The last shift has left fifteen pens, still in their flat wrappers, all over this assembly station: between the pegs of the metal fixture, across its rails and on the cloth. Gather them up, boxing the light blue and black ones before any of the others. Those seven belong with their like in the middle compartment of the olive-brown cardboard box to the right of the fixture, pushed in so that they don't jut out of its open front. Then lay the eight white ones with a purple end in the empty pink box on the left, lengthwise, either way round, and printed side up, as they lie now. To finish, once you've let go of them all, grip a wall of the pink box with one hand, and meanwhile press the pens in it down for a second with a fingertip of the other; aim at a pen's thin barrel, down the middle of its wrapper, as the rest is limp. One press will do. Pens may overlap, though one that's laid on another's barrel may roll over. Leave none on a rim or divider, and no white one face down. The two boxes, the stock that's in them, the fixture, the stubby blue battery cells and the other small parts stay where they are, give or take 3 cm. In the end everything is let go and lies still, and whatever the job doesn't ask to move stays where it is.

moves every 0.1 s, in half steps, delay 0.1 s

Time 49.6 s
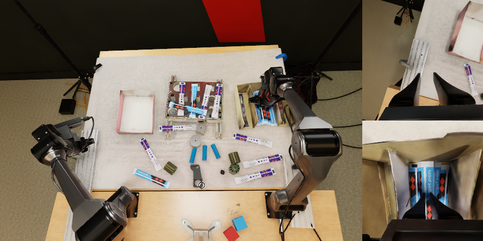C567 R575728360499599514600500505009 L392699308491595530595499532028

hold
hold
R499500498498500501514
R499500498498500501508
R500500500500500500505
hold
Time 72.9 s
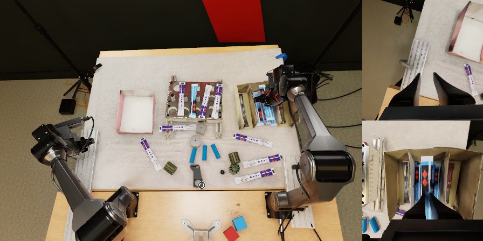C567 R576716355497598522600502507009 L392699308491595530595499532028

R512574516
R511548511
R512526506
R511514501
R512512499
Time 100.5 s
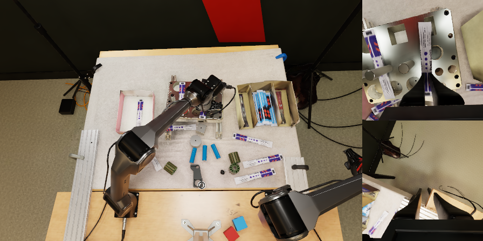C567 R632696281528595513540500408028 L510717354504597523597501478008

L497516500498500501493
L497516500498502501493
L497504500
L497492500
L497456500
L497422500
L499406498
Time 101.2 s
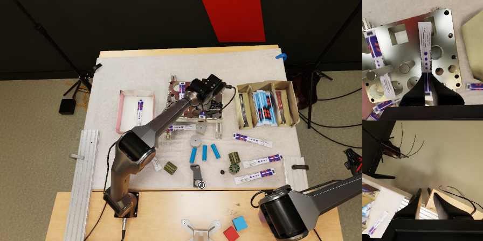C567 R632696281528595513540500408028 L510714354503597522597502477008

L502402499
L500432497
L499458496
L499478496
L500480497
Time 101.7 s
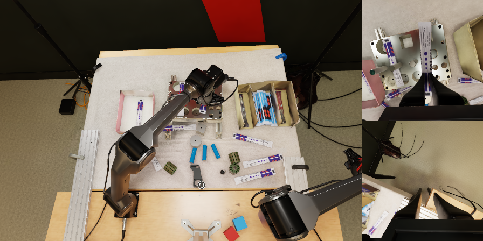C567 R632696281528595513540500408028 L510704355503597522597502477008

L500480497
L500480497
L502482499
L502484499
L502488499
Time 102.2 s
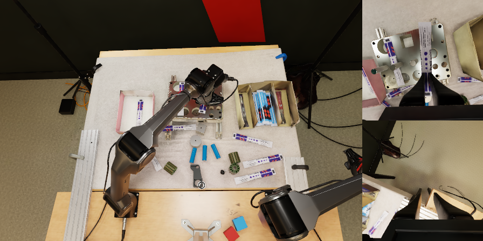C567 R632696281528595513540500408028 L510703355503597522597502477008

L500494500
hold
hold
hold
L486494498500498500493
L472486497
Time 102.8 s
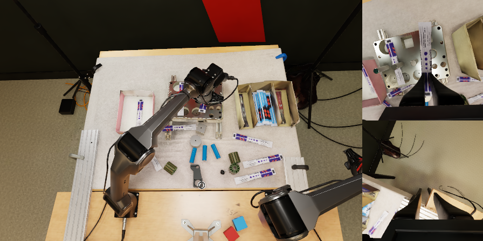C567 R632696281528595513540500408028 L510702354504597523597502477008

L432480495500494500493
L401480494498492501493
L373490493498488501493
L361500495499488498493
L359508492500488497493
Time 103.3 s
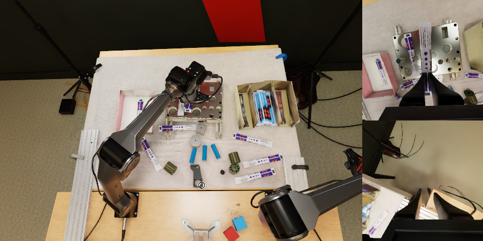C567 R632696281528595513540500408028 L486697353501597523599503484008

L359512492500488497493
L364520492500490497493
L364528492500490497493
L366540491500490497493
L367548493500490497493
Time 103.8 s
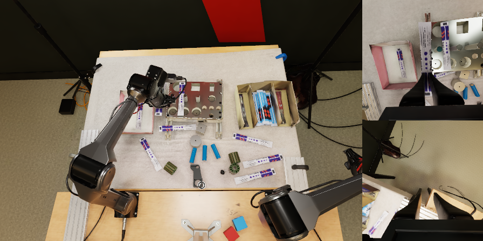C567 R632696281528595513540500408028 L456701350500597523600502493008

L369552492500492497493
L369554492500492497493
L383564493500492497493
L394572495502492499493
L429590497
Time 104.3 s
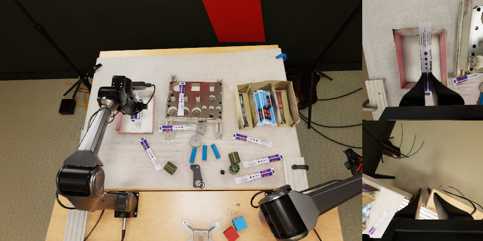C567 R632696281528595513540500408028 L432711348499598522600501501008

L459604499
L486606501
L497600500
L503572500
L503548500
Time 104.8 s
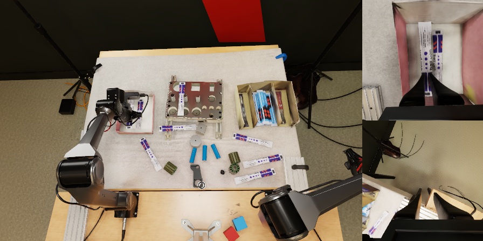C567 R632696281528595513540500408028 L427728347499597523600501501008

L503528500
L503520498
L505516496
L503516495
L503518495
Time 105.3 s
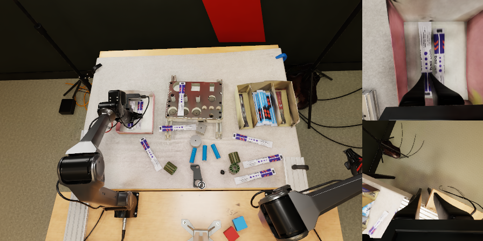C567 R632696281528595513540500408028 L427729348499597524600501501008

L503518495
L503514495
L502508496
hold
hold
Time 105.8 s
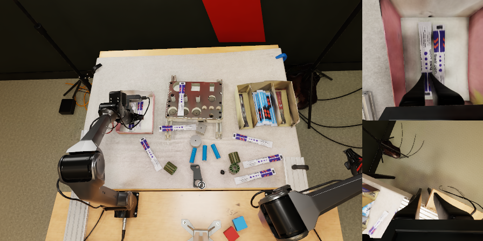C567 R632696281528595513540500408028 L427731347500597523600500500008

hold
L500500500499500498514
L500500500499500498509
L500500500500500500506
hold
hold
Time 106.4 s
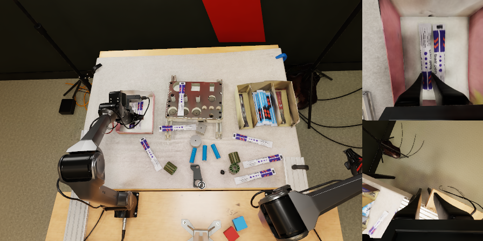C567 R632696281528595513540500408028 L427731347500597523600500501017

hold
L498484501
L498468501
L501428502
L504392505
L535386508
L566398509
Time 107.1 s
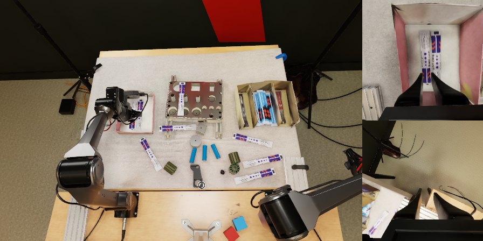C567 R632696281528595513540500408028 L430717349501597523600499500017

L604424509500500500509
L625442511498500501509
L635450513500500503509
L636456515500498503505
L636460515
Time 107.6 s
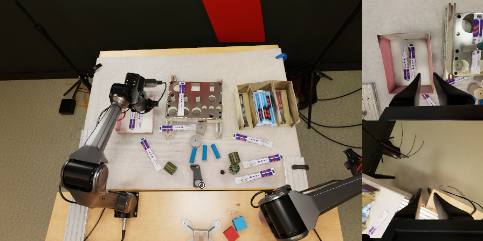C567 R632696281528595513540500408028 L454706352502597523600499497029

L635460516500498503500
L632468516
L628476514
L597494510500498503500
L569506507
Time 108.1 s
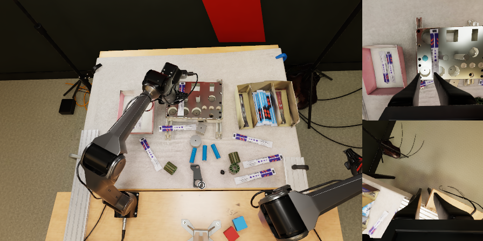C567 R632696281528595513540500408028 L483702356502597523600499495029

L532508502
L511502501
L501496502
L501492502
L501492502
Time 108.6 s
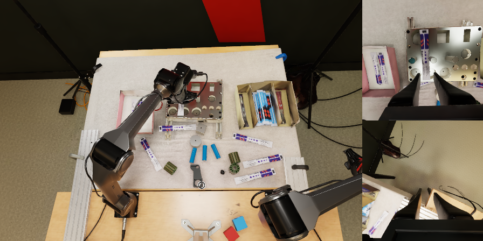C567 R632696281528595513540500408028 L485703356501598522600500496029

L500494500
hold
hold
hold
hold
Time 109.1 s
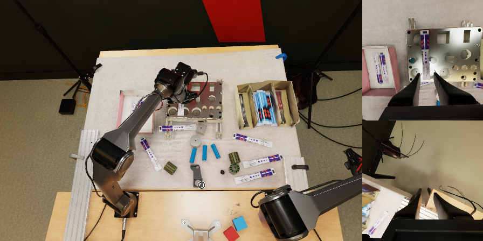C567 R632696281528595513540500408028 L485703356500597523600501497029

hold
L501514502
L501530502503500500500
L501558504506500501500
L501582507507500499500
L502562506
L502552506
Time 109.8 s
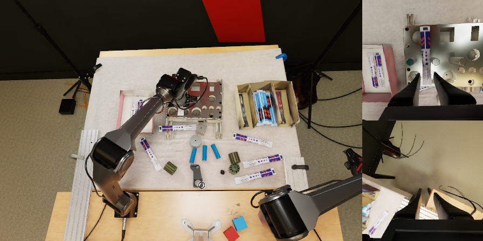C567 R632696281528595513540500408028 L485713356499597525600501497029

L502544506
L502538506
L500534503
L498522501500500500471
L498512501500500500471
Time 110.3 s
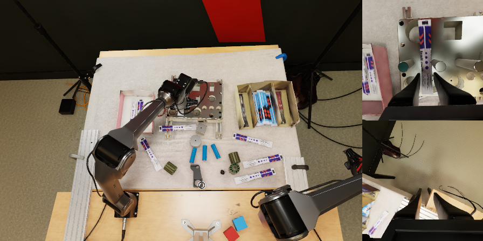C567 R632696281528595513540500408028 L485717357500596527600501497013

L497514500500500500484
L499514498498500501493
L498514497498500501493
L498514497498500501493
L498502497
L498490497
L498454497
L498420497
L500404500
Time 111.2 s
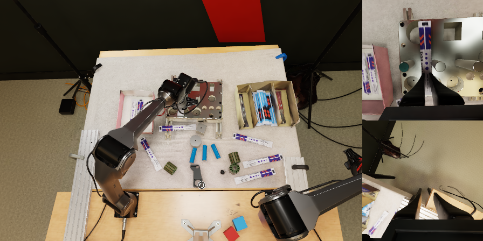C567 R632696281528595513540500408028 L485715357499597525600502497008

L500400500
L500428500
L499454498
L499472498
L499478498
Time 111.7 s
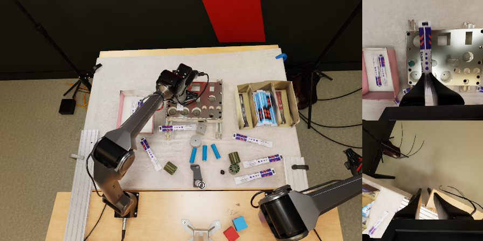C567 R632696281528595513540500408028 L485705357499597525600502497008

L500476500
L500478500
L501484502
L500492500
hold
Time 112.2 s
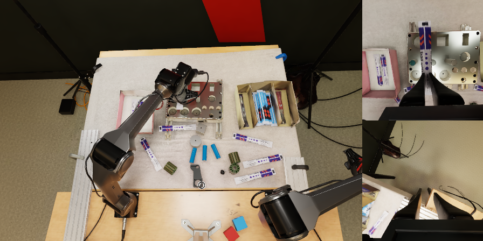C567 R632696281528595513540500408028 L485702358500597526600501497008

hold
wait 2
L488494497
L475486494
L438482486497498500493
L404484479
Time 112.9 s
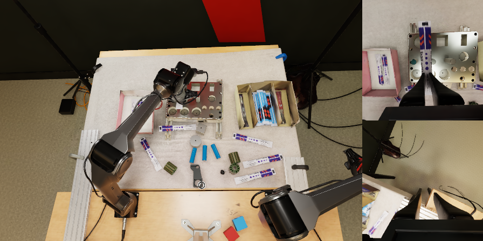C567 R632696281528595513540500408028 L483699357500596527600501497008

L376506473
L367526470494498499493
L372550471495500497493
L378566474495500497493
L394582479
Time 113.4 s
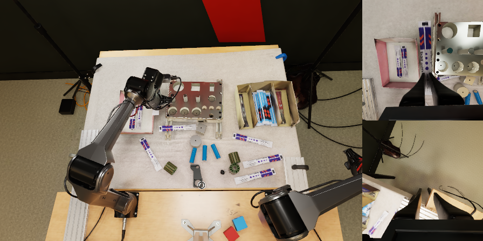C567 R632696281528595513540500408028 L456703350497597523600502501008

L408592483
L441604490
L468610498
L490602503
L498594504
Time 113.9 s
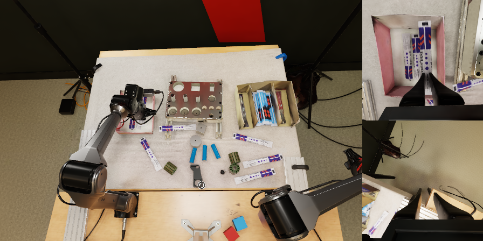C567 R632696281528595513540500408028 L443722347498597523600502501008

L502568503
L501546502
L501528502
L502520499
L502516499
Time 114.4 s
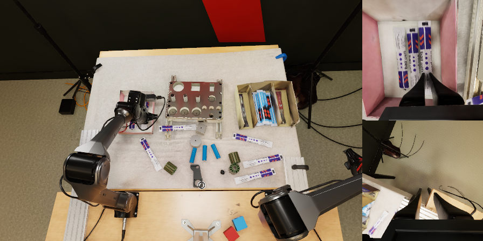C567 R632696281528595513540500408028 L443730347498597524600502501008

L500516497
L500516497
L500514497
L500512497
L500508497
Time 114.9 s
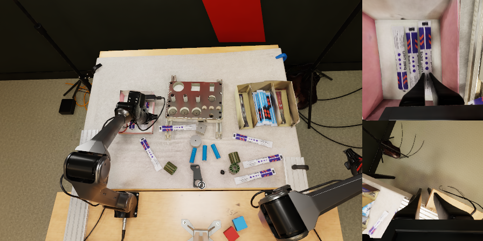C567 R632696281528595513540500408028 L443731347499597523600501500008

hold
hold
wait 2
L500500500500498500514
L500498500500498500509
L500498500500498500506
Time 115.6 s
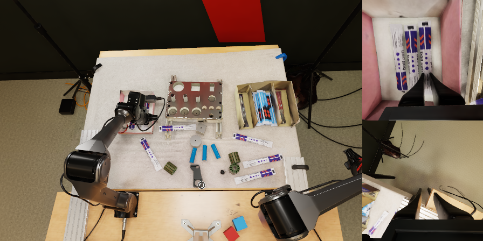C567 R632696281528595513540500408028 L443732347500597523600500500018

hold
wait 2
L500484500
L503470500
L503430500
L504392502500500500500
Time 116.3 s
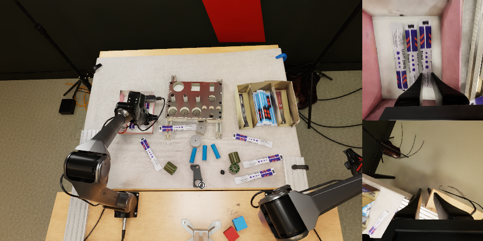C567 R632696281528595513540500408028 L443729346500598522600500501017

L511386501500512500500
L519398495498524501500
L530436486494538502504
L538464483493548501500
L542480482491554502505
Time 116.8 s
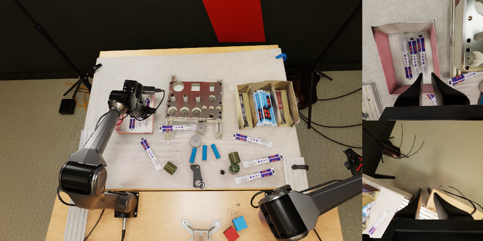C567 R632696281528595513540500408028 L446713346502598520599501486020

L542486482493556501500
L542488485491556502505
L542494485491554502500
L542496485492554503505
L542496482492554503500
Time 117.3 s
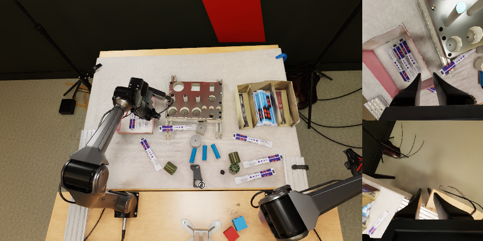C567 R632696281528595513540500408028 L454711343507599512586500449028

L542494482491556505500
L542494482492556506500
L540494483494556505500
L540494483494556505500
L540494483494554505500
